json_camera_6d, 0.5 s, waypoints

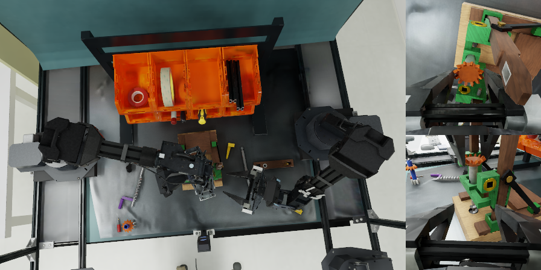R 88 160 908, -95 -24 18, 28 -93 23, 54. L -6 130 873, 2 26 97, -31 -92 25, 39. Camera 1043, 0 -22 -98
{"right": {"position": [0.088, 0.160, 0.908], "rotation": [-0.112, -0.267, -0.957, 0.281, -0.932, 0.228], "gripper": 0.054}, "left": {"position": [-0.006, 0.130, 0.873], "rotation": [-0.951, 0.304, -0.065, -0.310, -0.917, 0.251], "gripper": 0.039}}

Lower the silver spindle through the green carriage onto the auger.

{"right": {"position": [0.088, 0.160, 0.907], "rotation": [-0.113, -0.269, -0.956, 0.278, -0.933, 0.230], "gripper": 0.056}, "left": {"position": [-0.005, 0.133, 0.888], "rotation": [-0.953, 0.296, -0.062, -0.302, -0.921, 0.245], "gripper": 0.000}}
